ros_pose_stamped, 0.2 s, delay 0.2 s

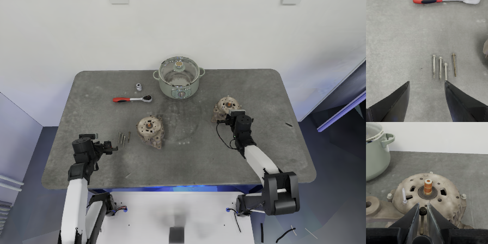R 426 -266 168, 93 4 -37, 4 -100 -1, 8. L 259 333 157, 74 4 -68, 5 -100 0, 39. Camera -107 -16 979, 50 -1 -86, 0 -100 1
right_pose: {position: {x: 0.4263, y: -0.2660, z: 0.1677}, orientation: {x: -0.829, y: -0.013, z: -0.559, w: 0.013}}
right_gripper: {position: 0.0083}
left_pose: {position: {x: 0.2595, y: 0.3335, z: 0.1570}, orientation: {x: -0.915, y: -0.022, z: -0.402, w: 0.012}}
left_gripper: {position: 0.0386}

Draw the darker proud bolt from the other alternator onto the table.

right_pose: {position: {x: 0.4246, y: -0.2649, z: 0.1917}, orientation: {x: -0.832, y: -0.014, z: -0.555, w: 0.013}}
right_gripper: {position: 0.0000}
left_pose: {position: {x: 0.2593, y: 0.3334, z: 0.1568}, orientation: {x: -0.916, y: -0.022, z: -0.401, w: 0.012}}
left_gripper: {position: 0.0398}
